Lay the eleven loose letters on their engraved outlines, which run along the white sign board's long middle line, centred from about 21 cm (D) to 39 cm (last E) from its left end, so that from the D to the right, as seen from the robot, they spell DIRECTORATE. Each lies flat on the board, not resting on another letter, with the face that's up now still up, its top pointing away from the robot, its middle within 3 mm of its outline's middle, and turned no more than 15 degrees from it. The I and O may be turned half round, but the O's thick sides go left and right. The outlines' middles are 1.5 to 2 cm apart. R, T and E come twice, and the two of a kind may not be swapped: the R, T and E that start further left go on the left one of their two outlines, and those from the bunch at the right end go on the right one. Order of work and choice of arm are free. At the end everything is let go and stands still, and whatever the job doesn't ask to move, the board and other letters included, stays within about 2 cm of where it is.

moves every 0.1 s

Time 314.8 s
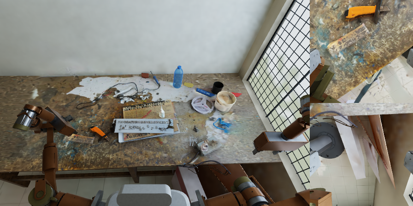C551 R622679322498600498600502497084e687650293 L379691370505597525575513436084e338690373

L503500500e501499501
L512500502498499498500e504497502
L525500503496498498500e510494505
L537501503495497498500e516490508
L548502504494497497500e520488510
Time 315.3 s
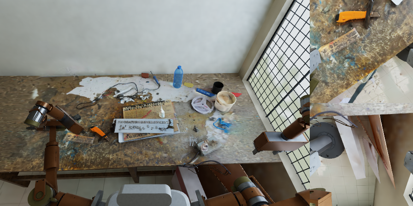C551 R622679322498600498600502497084e687650293 L393691370506598519577508437084e343687375

L557504505493496497500e524485511
L564506505493494497500e528482511
L570510504493492498500e532480511
L573514505494491499500e536477510
L575518506495490499500e538476509
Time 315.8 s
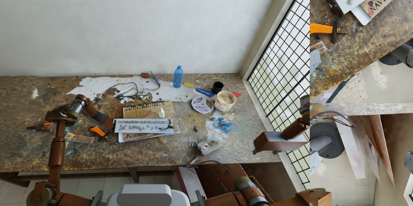C551 R622679322498600498600502497084e687650293 L430698372507599508585498448084e360676380

L574522508497489499500e540475507
L571526511499488500500e541475505
L566529513501487500500e541475502
L561531516504487500500e540476500
L555532520505488500500e539477498
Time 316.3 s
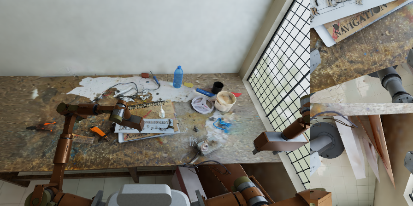C551 R622679322498600498600502497084e687650293 L466714378505599511595499469084e382663381

L547532522506489500500e537479496
L540527524507490499500e533481495
L533524525507492499500e530484494
L526520524507493499500e525487494
L519515521507494499500e520490495
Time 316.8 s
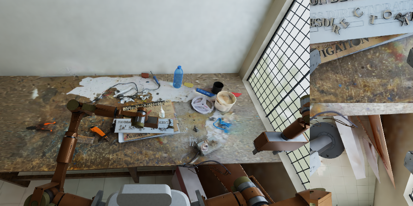C551 R622679322498600498600502497084e687650293 L484728390502597524599501486084e398654379

L513510516505496499500e514493496
L508505510502498499500e508496498
L503500504e502499499
L501498501
L501498501
L501498501
L501499502
L501499502
L501498501
L501498501
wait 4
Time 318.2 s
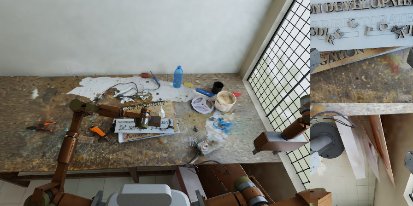C551 R622679322498600498600502497084e687650293 L487731393502596527599501488084e401653378

L499504503499503499460
L498509506498506498460
L497510507497507499460
L497510507497507500479
L498510507497506500495
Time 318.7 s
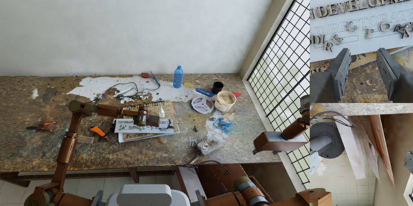C551 R622679322498600498600502497084e687650293 L486735396506597522597499477023e398657379

L498510507497506500500
L497510507497507501500
L497510507497507501500
L498509507497506500500
L498510507497506501500
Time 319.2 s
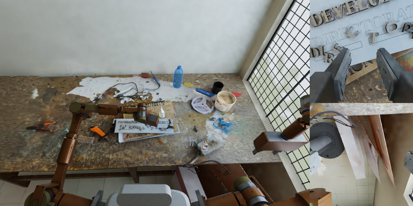C551 R622679322498600498600502497084e687650293 L485740400508598516594498465023e396662381

L497510507497507501500
L497509506497507501500
L498506504498503500500
L499506504499503500500
L499507504498506501500
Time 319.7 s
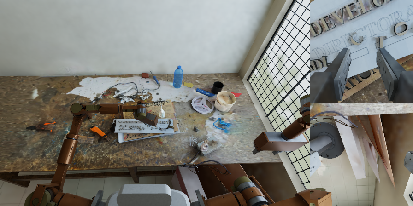C551 R622679322498600498600502497084e687650293 L484744403508599511589498455023e395666381

L499505503498504501500
L499505503498503501500
L499506504498505501500
L499505503499504500500
L499505502499504501500
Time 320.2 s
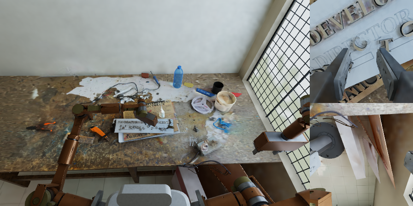C551 R622679322498600498600502497084e687650293 L484747405507599507585498448023e396669382

L499505502498505501500
L499504502498504501500
L499504502498505501500
L500504502498507501500
L499503501499504501500
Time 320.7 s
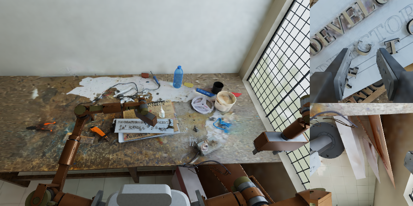C551 R622679322498600498600502497084e687650293 L483749406506600503580498440023e398671382

L499502500499503501500
L500503501498505501500
L500503501498504501500
L500502500499504501500
L500502500499505501500
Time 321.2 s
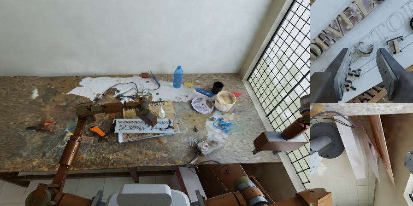C551 R622679322498600498600502497084e687650293 L483750406504600501575498434023e400672381

L499502500498504501500
L499502501498505501500
L500502501498506502500
L500502500499504501500
L501502499
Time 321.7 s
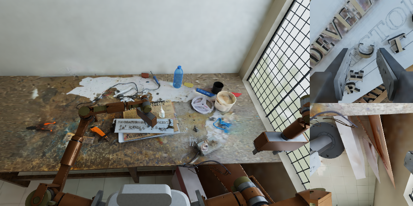C551 R622679322498600498600502497084e687650293 L483751406501600497569497428023e403673381

L501502499
hold
L501501499
L501502499
L501502499
L501502499
hold
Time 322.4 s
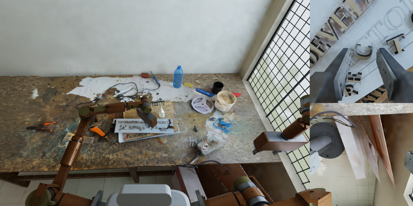C551 R622679322498600498600502497084e687650293 L484752406502600497569497428023e403674381

hold
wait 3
L500503499
L500506499
L500505500
L500503500
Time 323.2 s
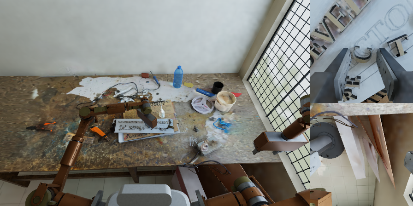C551 R622679322498600498600502497084e687650293 L484754406502600497569497428023e403675381

L500503499
L500503500
L500501500500500501493
L500500500500500500493
hold
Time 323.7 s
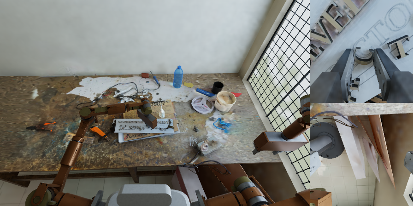C551 R622679322498600498600502497084e687650293 L484754405502600497569497428017e403675381

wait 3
L500494499
L499488499
L499491500
L500496501500507500500
L501498501500515500500
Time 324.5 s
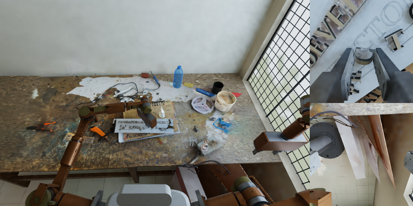C551 R622679322498600498600502497084e687650293 L483752405501600497563497422017e403674381

L501499502500516500500
L501500502500516500500
L501501501500516499500
L501501501500516499500
L500501502500516500500
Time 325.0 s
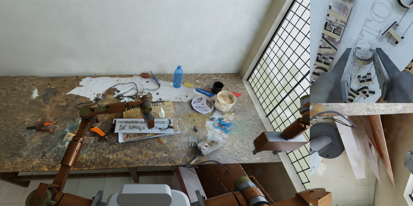C551 R622679322498600498600502497084e687650293 L484752406501600497535496407017e403675381

L501501502500516500500
L501501501500516500500
L500501501500516500500
L500501500500508499500
L501501499
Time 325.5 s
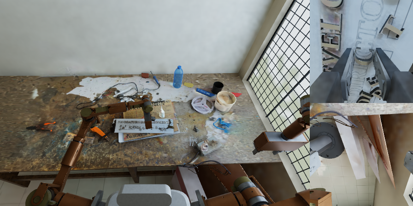C551 R622679322498600498600502497084e687650293 L484753407501600496513496401017e405676381

L501501499
hold
L501501499
L501502499
L501502499
hold
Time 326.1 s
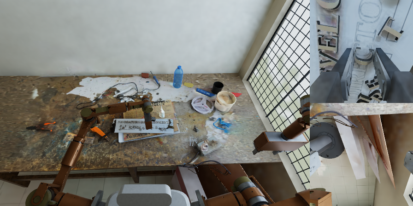C551 R622679322498600498600502497084e687650293 L484753406501600496513496401017e405677381

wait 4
L500500501
L501501502
L501501502
L500502501
L500502499
L500502498
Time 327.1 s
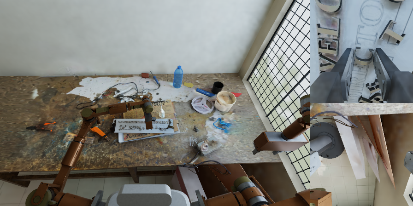C551 R622679322498600498600502497084e687650293 L485754406502600496513496401017e405677381

L500501500500500500506
L500500500500500500506
hold
hold
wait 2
L499494501
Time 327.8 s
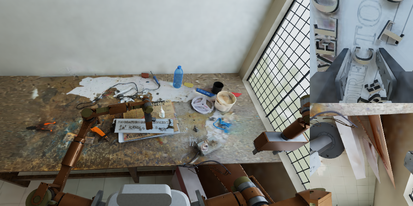C551 R622679322498600498600502497084e687650293 L485754406502600496513496401022e405677381

L499488502
L499491502
L496495499501497501500
L492496496501493501500
L495498498500496500500
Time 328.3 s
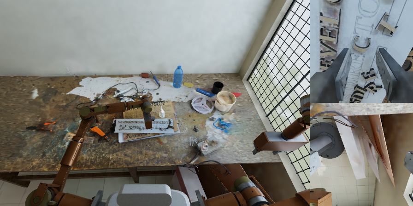C551 R622679322498600498600502497084e687650293 L483751406501600497518497402022e403675381

L494499499500496500500
L492500496500493500500
L495500498500495500500
L495500498500496500500
L494500497500494500500
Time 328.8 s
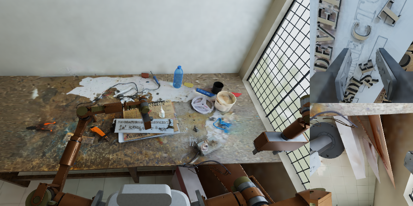C551 R622679322498600498600502497084e687650293 L480751404501600497528497404022e399674382

L495500498500495500500
L496500498499495500500
L495501498499494500500
L496501499500495500500
L496501499500494500500
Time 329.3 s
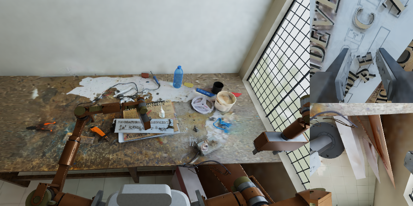C551 R622679322498600498600502497084e687650293 L478751403501600496538496408022e396674382

L497501498500492500500
L497501498500492501500
L497501498500493501500
L498500499500496500500
L498500499500496500500
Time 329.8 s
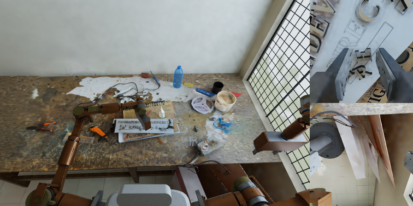C551 R622679322498600498600502497084e687650293 L476751402501600497549496413022e395674382

L498501499500494500500
L498501499500495500500
L498501499500494500500
L498501500500492500500
L499500500500495500500
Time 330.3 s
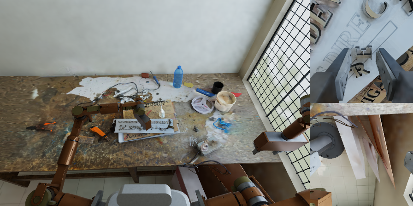C551 R622679322498600498600502497084e687650293 L475751402501600497559497420022e393673382

L500501499
L500502499
L500502500
L501502499
L501502499
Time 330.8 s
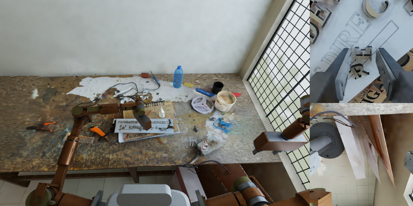C551 R622679322498600498600502497084e687650293 L475752402502600497560497420022e393674382

L501502499
L501502499
hold
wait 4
L500501501
L500502501
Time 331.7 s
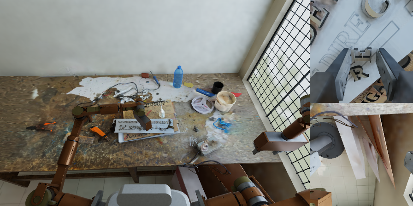C551 R622679322498600498600502497084e687650293 L476753402501600497560497420022e393674382

L499503500
L500502499
L500502500
L500503500
L500502500500500500493
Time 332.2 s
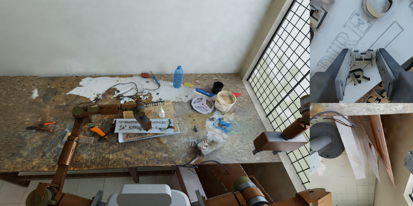C551 R622679322498600498600502497084e687650293 L475754402502600497560497420020e393675383

L500500500500500500493
hold
hold
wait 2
L499494500
L498488501
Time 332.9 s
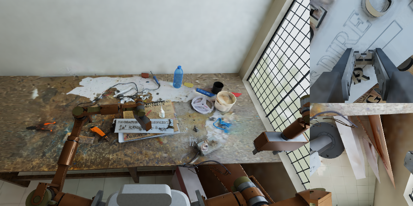C551 R622679322498600498600502497084e687650293 L475753402501600497560497420016e394675382

L499491502
L502496504500506500500
L504497505500511500500
L503498504500507500500
L503499504500507500500
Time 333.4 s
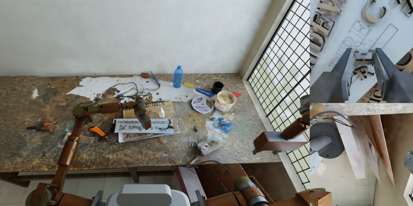C551 R622679322498600498600502497084e687650293 L476751404501600497550497414016e395674382

L504500505500510500500
L503500503500507500500
L503500503500508499500
L503501504500512499500
L502501502500507500500
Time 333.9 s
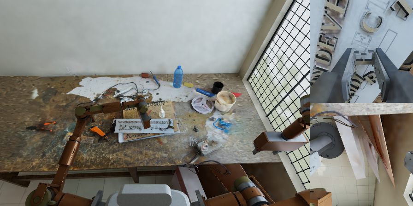C551 R622679322498600498600502497084e687650293 L478751406501600496534496406016e397674382

L502501502500507500500
L502501503500512500500
L502501502501512500500
L503500502501510499500
L502500502500507499500
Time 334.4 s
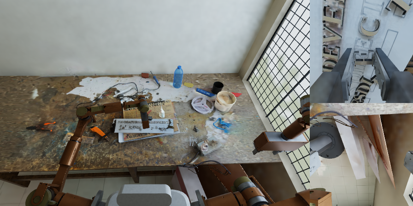C551 R622679322498600498600502497084e687650293 L479751407501600497516497401016e399675382

L501501501500508500500
L501501502500510500500
L501501501500508500500
L501501501500509500500
L502501502500512500500
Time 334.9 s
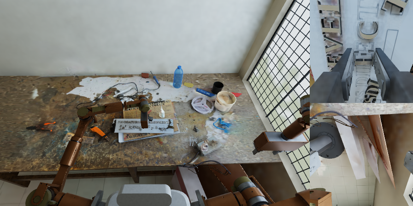C551 R622679322498600498600502497084e687650293 L480752408501600497498497400016e400676382

L502501501500507500500
L501502499
L501502499
L501501499
L500501499
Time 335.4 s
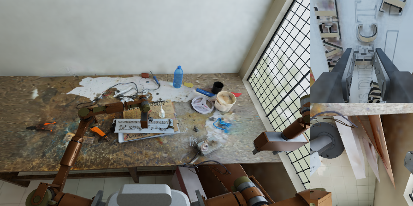C551 R622679322498600498600502497084e687650293 L480752407500600496494497400016e401676382

L500502499
L501502499
L501502499
hold
hold
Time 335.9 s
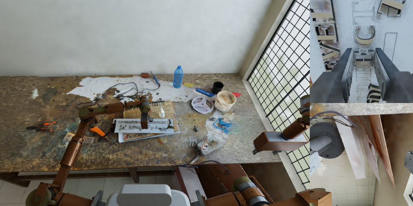C551 R622679322498600498600502497084e687650293 L480753407501600496494496400016e401677382

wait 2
L500499501
L501499501
L500501500
L500504500
L500503500
L500503499
L500501500500500500508
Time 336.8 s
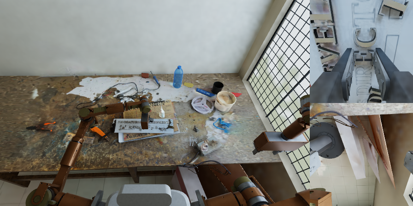C551 R622679322498600498600502497084e687650293 L481754407501600496494496400019e401677382

L500500500500500500508
hold
hold
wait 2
L499494501
L499489501
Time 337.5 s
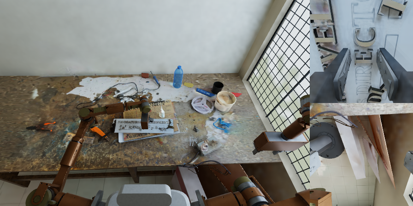C551 R622679322498600498600502497084e687650293 L481753407501600496494496400024e401677382

L499491501
L496494499500503498500
L492496496500506496500
L491497495500506496500
L490498495500506496500
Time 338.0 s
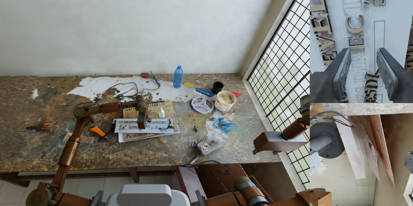C551 R622679322498600498600502497084e687650293 L477750405505600496486497401024e394676382

L494499497500503497500
L495500497500503498500
L493500496499505497500
L495501496499504498500
L495501497500504498500
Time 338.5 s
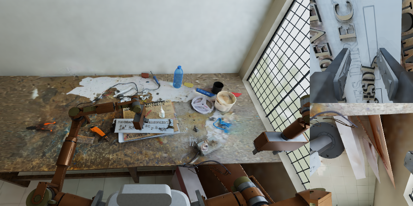C551 R622679322498600498600502497084e687650293 L475750403510599495479497402024e387678383

L495500496500505497500
L495501497499504497500
L495501498499504497500
L495501497500505497500
L497501498500504498500
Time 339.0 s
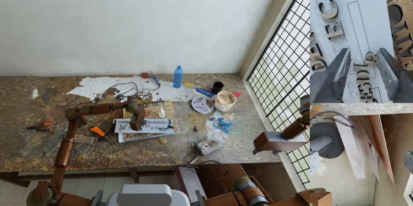C551 R622679322498600498600502497084e687650293 L472751401514599493470497405024e381680383

L497501498499504498500
L497501498499506496500
L498501499499504497500
L498501499499503498500
L498500499499505497500
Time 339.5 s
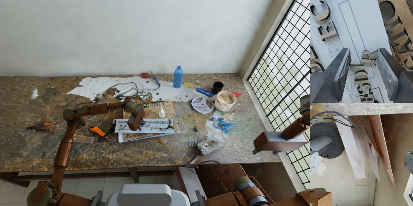C551 R622679322498600498600502497084e687650293 L471751400519598489461497408024e378682383

L498501499499504498500
L498501498499503498500
L498501498499505497500
L498501499499504498500
L499501499499504498500
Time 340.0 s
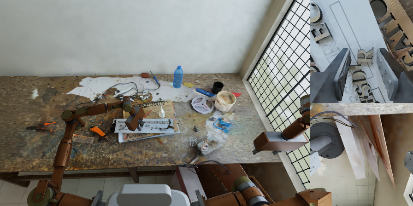C551 R622679322498600498600502497084e687650293 L470751399522596486454497411024e375684383

L499501499499506497500
L498501499499504498500
L500501499
hold
L501502500
L501502500
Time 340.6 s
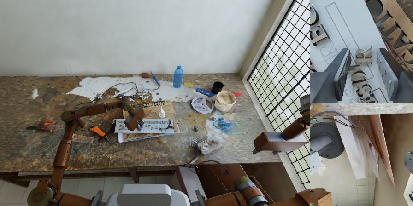C551 R622679322498600498600502497084e687650293 L470752399524596484450497413024e374686382

L500501499
L501501499
L501502500
L501502499
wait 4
L499501500
L499503500
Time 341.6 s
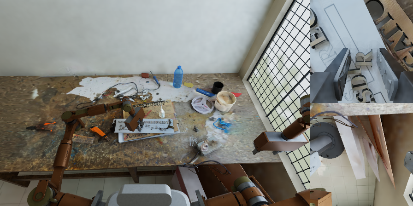C551 R622679322498600498600502497084e687650293 L471753399524596484450498413024e374686382

L500504500
L500503500
L500501500500500500492
L500500500500500500492
hold
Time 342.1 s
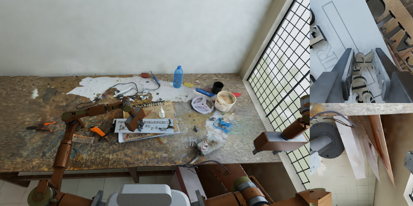C551 R622679322498600498600502497084e687650293 L471754399524596484450498413016e374687382

hold
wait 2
L499494501
L499488501
L499491501
L502495505500496500500
